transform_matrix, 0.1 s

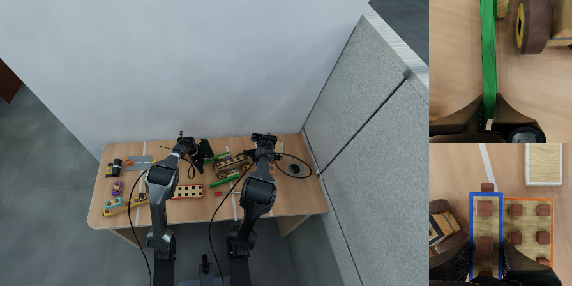R 349 -278 94, 24 -8 -97, -24 -97 2, 31. L 378 5 21, 7 -23 -97, -95 -32 0, 9. Camera -173 -37 1026, 56 -3 -83, -4 -100 0
right matrix: 0.942 -0.238 0.237 0.349 -0.226 -0.971 -0.080 -0.278 0.249 0.022 -0.968 0.094; gripper: 0.031
left matrix: 0.308 -0.949 0.073 0.378 -0.921 -0.317 -0.226 0.005 0.238 0.003 -0.971 0.021; gripper: 0.009

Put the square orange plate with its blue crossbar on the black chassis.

right matrix: 0.954 -0.028 0.298 0.347 -0.016 -0.999 -0.042 -0.238 0.299 0.035 -0.954 0.158; gripper: 0.000
left matrix: 0.306 -0.949 0.072 0.378 -0.922 -0.315 -0.226 0.005 0.237 0.003 -0.971 0.021; gripper: 0.000
